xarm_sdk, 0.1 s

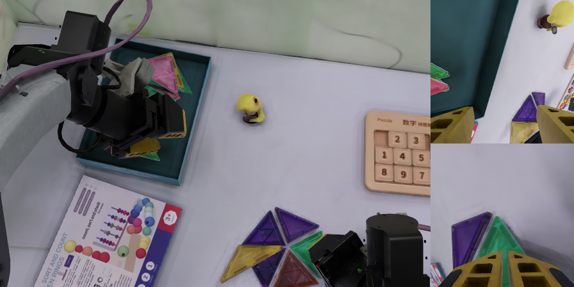R 203 -141 25, 44 37 -82, -56 -60 -58, 4. L 335 103 79, 5 -64 -77, 23 -74 63, 50. Camera 56 -2 817, 35 4 -94, 11 -99 0
right.set_servo_cartesian([203.2, -140.7, 25.2, -144.8, -3.4, -45.3])
right.set_gripper_position(34)
left.set_servo_cartesian([335.5, 103.0, 79.2, 140.3, 6.1, 12.2])
left.set_gripper_position(450)

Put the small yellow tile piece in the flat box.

right.set_servo_cartesian([203.4, -140.6, 25.3, -144.7, -3.4, -45.3])
right.set_gripper_position(37)
left.set_servo_cartesian([288.3, 71.8, 84.2, 139.3, 8.9, -3.1])
left.set_gripper_position(448)
